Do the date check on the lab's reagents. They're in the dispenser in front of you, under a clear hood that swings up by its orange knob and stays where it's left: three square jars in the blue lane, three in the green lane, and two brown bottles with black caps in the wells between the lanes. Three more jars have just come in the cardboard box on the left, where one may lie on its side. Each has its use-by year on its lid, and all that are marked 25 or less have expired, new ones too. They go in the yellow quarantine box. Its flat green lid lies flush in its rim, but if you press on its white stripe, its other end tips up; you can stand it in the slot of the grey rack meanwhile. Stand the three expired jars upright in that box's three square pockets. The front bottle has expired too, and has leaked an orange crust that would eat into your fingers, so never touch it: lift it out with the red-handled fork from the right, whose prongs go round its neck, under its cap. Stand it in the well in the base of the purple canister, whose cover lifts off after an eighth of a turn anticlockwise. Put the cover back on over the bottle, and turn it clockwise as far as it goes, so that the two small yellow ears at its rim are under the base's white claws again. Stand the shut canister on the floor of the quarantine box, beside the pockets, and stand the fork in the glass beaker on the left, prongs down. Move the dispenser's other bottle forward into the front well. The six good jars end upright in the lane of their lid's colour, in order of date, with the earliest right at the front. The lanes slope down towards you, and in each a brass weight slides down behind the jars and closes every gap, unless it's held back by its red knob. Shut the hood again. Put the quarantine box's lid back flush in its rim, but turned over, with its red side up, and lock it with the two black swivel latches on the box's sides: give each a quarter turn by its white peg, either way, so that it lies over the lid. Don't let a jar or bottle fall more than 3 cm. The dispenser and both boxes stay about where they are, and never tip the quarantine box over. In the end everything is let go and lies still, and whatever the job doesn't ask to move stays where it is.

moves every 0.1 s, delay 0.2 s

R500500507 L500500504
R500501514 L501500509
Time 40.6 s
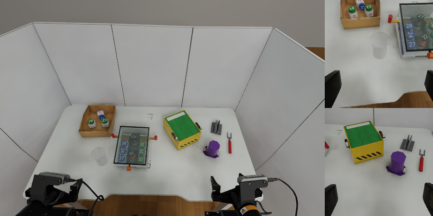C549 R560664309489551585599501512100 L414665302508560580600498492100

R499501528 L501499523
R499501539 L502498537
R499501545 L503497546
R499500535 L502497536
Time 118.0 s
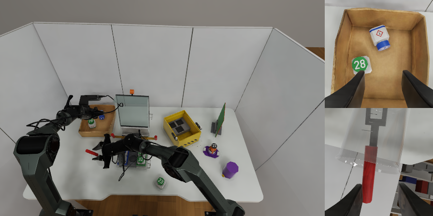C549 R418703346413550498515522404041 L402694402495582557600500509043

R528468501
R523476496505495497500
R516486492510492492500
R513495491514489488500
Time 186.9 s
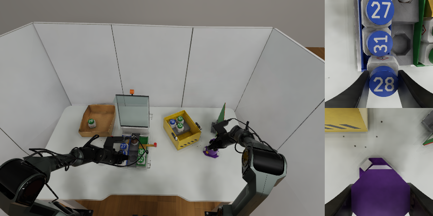C549 R571712368484595528589501546057 L448709345522592532598479494032

R500513501 L500498503
R500513501 L500498502
R500509501 L498503503500500501490
R500506500 L495508504
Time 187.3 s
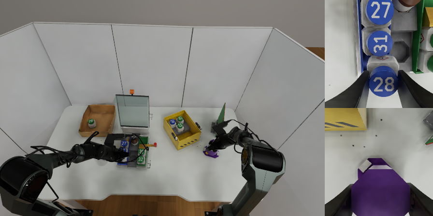C549 R571716368484595528589501546057 L448708346522592532598479493032

R500503500 L494512504501499502490
R500503500 L493513504
R500503500500505500490 L498512503501498506490
R500503500500509500490 L502510501501498510490
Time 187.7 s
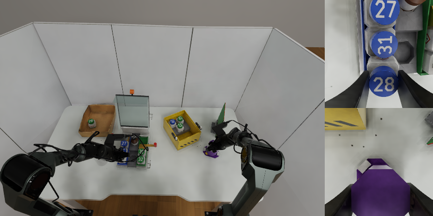C549 R571717368484595528589501546057 L447711347521593532598480494032

R499502500500512500490 L505508500501497512490
R498500500500508500490 L502505500501498509490
R498499501500509500490 L501505499500498509490
R499499500500511500490 L502505499500498509490
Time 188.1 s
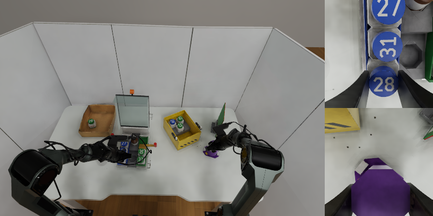C549 R572717368487595530594502535057 L448714348510594533599491496032

R499499499500512500490 L502505499500498509490
R499499499500515500490 L500503499500499506490
R499499499500517500490 L499502499500499504490
R499499499500520500490 L498501498
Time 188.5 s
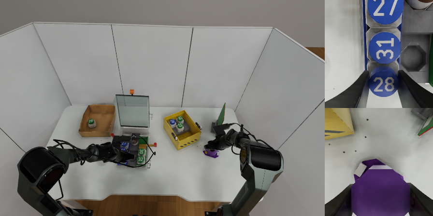C549 R572717369490595531597502525057 L449715348503594533600497498032

R499499499500521500490 L498500498
R499499499500521500490 L498500498
R499499499500521500490 L498500498
R499500499500522500490 L498500499
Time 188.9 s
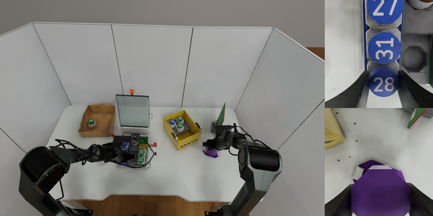C549 R572717369499595532600501500057 L449715348502594534600499498032

R499500498500522501490
R499499498500522500490
R499500498500522500490
R500500498499522500490
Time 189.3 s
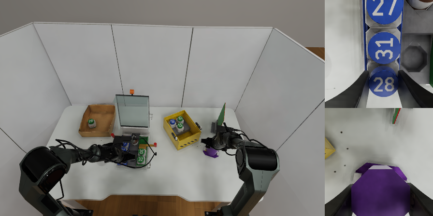C549 R572717369506595532597502475057 L449715348501594534600500498032

R501500499499522500490
R501500500499522500490
R500500500499522499490
R500500500499522499490
